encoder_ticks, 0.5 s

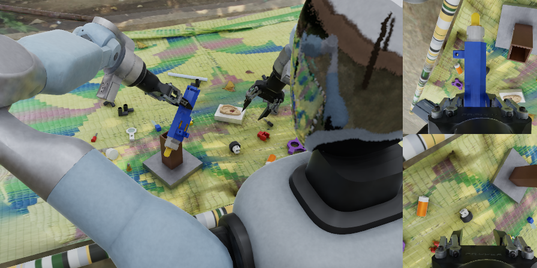R joints 29 36 -53 97 -5 14 -67, 551 -157 179, 28 31 -91, 48 77 41, 54. L joints -73 -54 111 -86 74 -32 -46, 530 54 274, 6 -67 -74, 85 43 -32, 36. Camera -243 272 883, 71 -24 -66, -32 -95 0
2381,2457,1439,3154,1993,2210,1289,54,1217,1436,3312,1073,2885,1683,1530,36

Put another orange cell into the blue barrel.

2369,2459,1402,3109,2038,2175,1194,55,1217,1436,3312,1073,2885,1683,1530,0
